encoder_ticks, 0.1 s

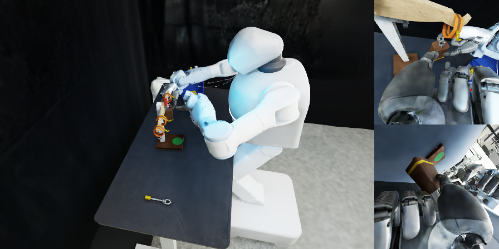R joints 56 -41 37 71 -105 21 22, 526 -125 132, -12 64 -76, -98 -18 -1, 46, tips -58 -66 200, -55 -121 201, -27 -76 98, -7 -80 92, 11 -87 83. L joints 84 -34 -4 107 137 -16 24, 448 -75 190, 86 -44 -26, -51 -77 -39, 33, tips -49 75 197, -48 117 197, -22 76 100, -3 78 94, 16 85 83. Camera 309 932 973, 7 -74 -67, -100 -10 0
2687,1584,2474,2850,851,2282,2303,46,-58,-66,200,-55,-121,201,-27,-76,98,-7,-80,92,11,-87,83,3008,1658,2000,3262,3604,1868,2318,33,-49,75,197,-48,117,197,-22,76,100,-3,78,94,16,85,83

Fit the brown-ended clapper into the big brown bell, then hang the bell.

2686,1589,2473,2846,849,2277,2302,0,-58,-65,200,-55,-121,201,-27,-76,98,-7,-80,92,11,-87,83,3008,1658,2000,3262,3604,1868,2318,36,-49,75,197,-48,117,197,-22,76,100,-3,78,94,16,85,83
